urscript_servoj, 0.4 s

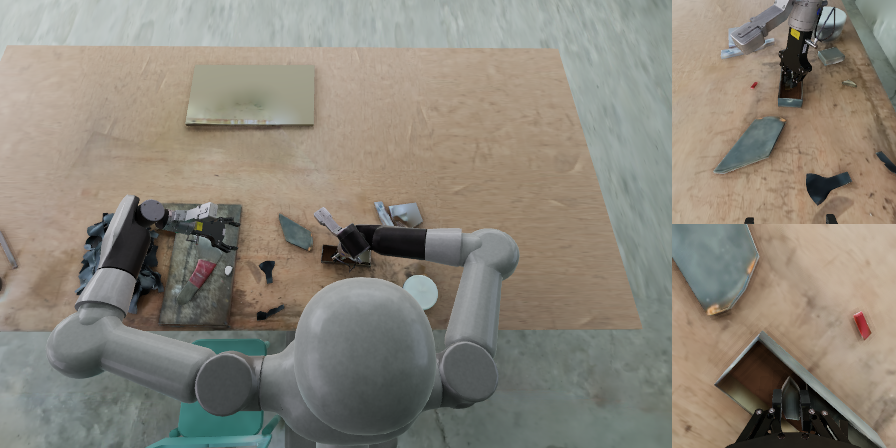R joints 81 23 -105 -97 137 41 -57, 367 -3 31, 14 11 -98, 59 -80 0, 17. L joints -98 72 118 -74 -50 -15 -76, 392 328 160, 0 -70 -71, -100 1 0, 69. Camera 55 36 1179, 34 -2 -94, -2 -100 2
servoj([1.4098, 0.4076, -1.8248, -1.6958, 2.3932, 0.7128, -0.9875]) # right
rq_move(194) # right
servoj([-1.7111, 1.2646, 2.0576, -1.2899, -0.8738, -0.2531, -1.3313]) # left
rq_move(1) # left

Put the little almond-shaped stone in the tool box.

servoj([1.3707, 0.4297, -1.7753, -1.7196, 2.4490, 0.6521, -1.0815]) # right
rq_move(246) # right
rq_move(0) # left
